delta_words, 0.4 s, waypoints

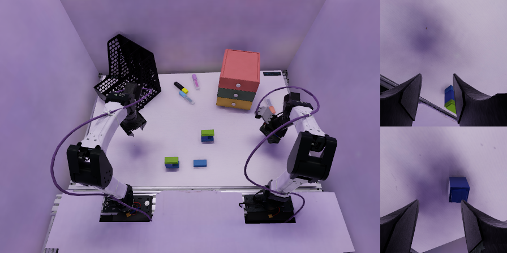R 362 878 471, -27 95 18, 57 1 82, 59. L -261 803 469, -22 95 23, 74 1 67, 44. Camera 952, -2 86 52, 100 2 0

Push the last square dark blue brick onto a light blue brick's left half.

R right 29 up 3 away 13 cw 2 open 1 L right 0 tipaway 0
